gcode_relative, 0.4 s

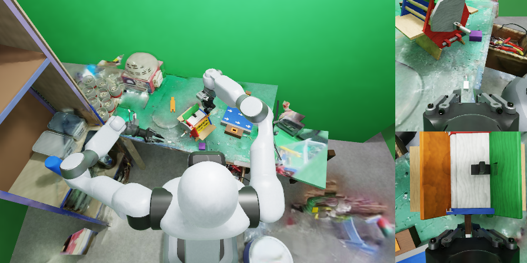R 619 -51 96, -7 7 -100, 71 70 0, 12. L 474 219 39, -1 -77 -64, -100 -1 3, 23. Camera -128 30 1247, 48 -2 -88, -2 -100 1

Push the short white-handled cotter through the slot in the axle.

T1 G91 G1 X0.0 Y0.0 Z0.0 A0.0 B0.0 C0.0 S0.0
T2 G91 G1 X0.6 Y1.6 Z-3.0 A1.6 B-1.9 C-1.9 S23.4
